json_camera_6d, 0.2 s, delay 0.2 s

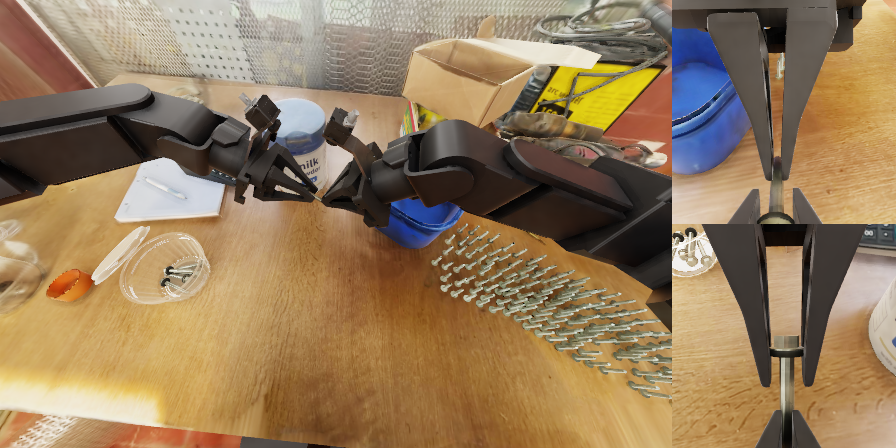R -10 -38 330, -76 18 62, 23 -82 52, 4. L -43 -49 327, 87 41 29, -22 83 -51, 15. Base. Camera 410, 1 -52 -85
{"right": {"position": [-0.010, -0.038, 0.330], "rotation": [-0.604, -0.539, -0.588, 0.232, -0.824, 0.517], "gripper": 0.004}, "left": {"position": [-0.043, -0.049, 0.327], "rotation": [0.450, -0.380, -0.808, -0.218, 0.831, -0.512], "gripper": 0.015}, "base": [0.000, 0.000, 0.000]}

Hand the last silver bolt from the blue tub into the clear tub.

{"right": {"position": [-0.010, -0.039, 0.331], "rotation": [-0.603, -0.542, -0.586, 0.238, -0.823, 0.516], "gripper": 0.020}, "left": {"position": [-0.044, -0.048, 0.326], "rotation": [0.450, -0.378, -0.809, -0.224, 0.829, -0.512], "gripper": 0.000}, "base": [0.000, 0.000, 0.000]}
